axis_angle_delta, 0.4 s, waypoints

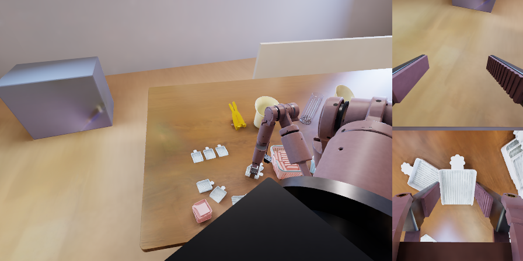R 311 -560 38, -1 -1 -100, -50 87 0, 50. L 584 433 33, 75 -1 -67, -2 -100 -1, 81. Base. Head -37 41. Camera 48 -37 753, 60 -45 -66, -60 -80 0

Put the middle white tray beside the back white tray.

right position: 3.2 -1.0 -0.1; rotation: 0.01 0.00 1.00 24.8; gripper: 4.3
left position: 0.0 0.0 0.0
base: 0.0 0.0 0.0
head: 0.1 0.0
